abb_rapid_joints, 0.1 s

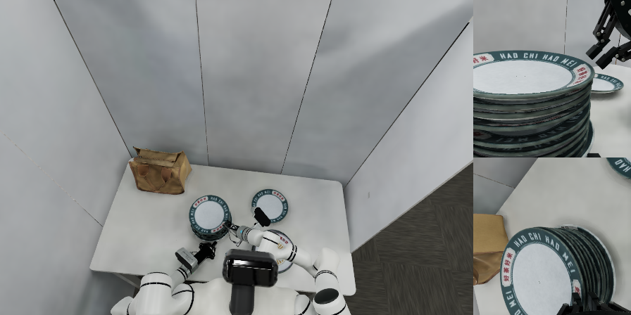R joints 42 114 -131 -102 -156 -67 288, 339 85 147, 40 51 -76, -40 -65 -65, 14. L joints 13 -108 134 55 -1 41 -14, 291 137 36, 76 -55 -35, -58 -81 0, 0. Camera -94 24 1387, 54 3 -84, 8 -100 2
T_ROB_R: MoveAbsJ [42.1,114.2,-130.7,-101.9,-156.3,-67.5,288.4], vmax, fine, tool0;
T_ROB_R: g_MoveTo 13.9;
T_ROB_L: MoveAbsJ [13.0,-108.3,134.0,55.2,-0.8,41.1,-13.7], vmax, fine, tool0;
T_ROB_L: g_MoveTo 0.0;

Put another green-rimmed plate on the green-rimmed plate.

T_ROB_R: MoveAbsJ [42.6,115.5,-131.2,-98.0,-156.9,-64.6,287.6], vmax, fine, tool0;
T_ROB_R: g_MoveTo 13.6;
